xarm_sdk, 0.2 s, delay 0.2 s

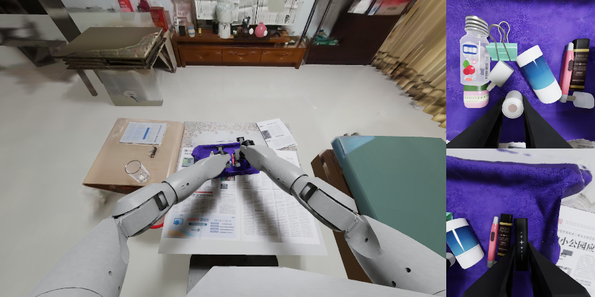R 692 -51 48, 33 8 -94, 22 -98 0, 20. L 632 79 37, 33 4 -94, 13 -99 0, 27. Base. Camera 160 63 915, 56 0 -83, 1 -100 0
right.set_servo_cartesian([692.1, -51.3, 48.0, -179.8, -19.8, 12.7])
right.set_gripper_position(189)
left.set_servo_cartesian([631.6, 78.8, 37.1, -180.0, -19.7, 7.2])
left.set_gripper_position(252)
base.move(0.0, 0.0, 0.0)

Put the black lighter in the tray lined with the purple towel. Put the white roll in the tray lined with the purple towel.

right.set_servo_cartesian([693.1, -51.8, 49.3, -179.8, -19.9, 12.7])
right.set_gripper_position(291)
left.set_servo_cartesian([631.6, 78.8, 37.1, -179.9, -19.7, 7.1])
left.set_gripper_position(396)
